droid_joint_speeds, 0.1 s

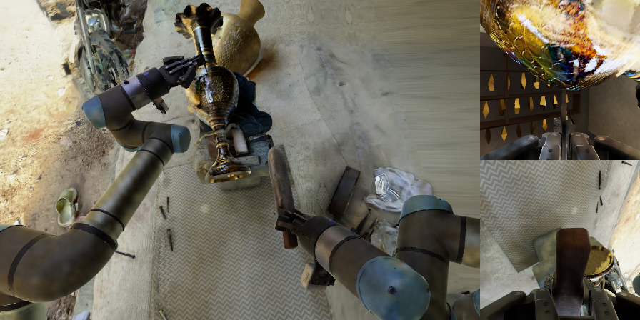R joints 142 -108 123 -150 -117 67, 293 -86 376, 74 22 -63, 20 83 51, 35. L joints 60 -47 59 -193 -131 0, 739 10 505, 34 -94 0, 94 34 0, 8. Camera 33 5 991, 58 -3 -82, -24 -96 -13

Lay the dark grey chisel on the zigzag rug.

[0.41, 1.01, -0.12, 0.14, -0.38, 0.56, 1.00, 0.00, 0.00, 0.00, 0.00, 0.00, 0.00, 1.00]
